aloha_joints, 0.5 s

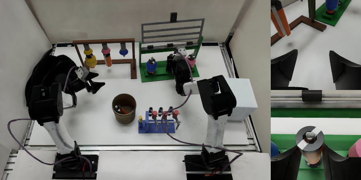R joints 16 117 58 51 8 2, 535 -174 110, 98 13 -14, 13 -99 -1, 38. L joints 10 110 38 67 65 4, 410 221 113, 58 -82 -4, -82 -58 0, 68. Camera -178 14 954, 52 1 -85, 0 -100 -2
[0.167, 1.914, 0.668, 1.163, 1.126, 0.070, 0.81, 0.285, 2.040, 1.004, 0.890, 0.142, 0.036, 0.45]

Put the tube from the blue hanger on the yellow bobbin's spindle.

[0.167, 1.914, 0.668, 1.163, 1.126, 0.070, 0.81, 0.284, 2.090, 0.989, 0.933, 0.141, 0.036, 0.41]
